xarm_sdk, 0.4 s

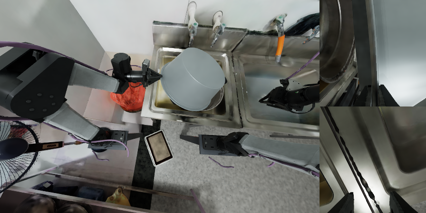R 207 -493 124, 15 -7 -99, -43 -90 0, 31. L 321 34 132, 14 -98 -16, 14 -14 98, 4. Camera 43 17 542, 27 2 -96, 5 -100 -1
right.set_servo_cartesian([207.2, -492.8, 123.5, 180.0, -9.4, -25.3])
right.set_gripper_position(293)
left.set_servo_cartesian([321.1, 33.8, 132.1, 99.2, 6.6, 9.2])
left.set_gripper_position(42)

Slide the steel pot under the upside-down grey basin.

right.set_servo_cartesian([224.2, -496.8, 139.1, 180.1, -13.9, -22.4])
right.set_gripper_position(294)
left.set_servo_cartesian([343.7, -12.9, 129.4, 93.5, 2.9, 4.4])
left.set_gripper_position(0)
